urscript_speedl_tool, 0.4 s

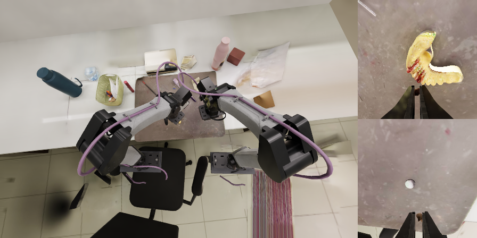R 121 675 189, 1 100 -2, 97 0 24, 6. L -61 694 197, -4 99 12, 76 11 -64, 5. Camera 748, -4 97 25, 100 4 0

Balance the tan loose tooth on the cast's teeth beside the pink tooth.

speedl(in_tool([0.000, 0.000, 0.000, 0.00, 0.00, 0.00]), a=5) # right
rq_move(244) # right
speedl(in_tool([-0.002, 0.005, 0.012, 0.00, 0.00, 0.00]), a=5) # left
rq_move(249) # left
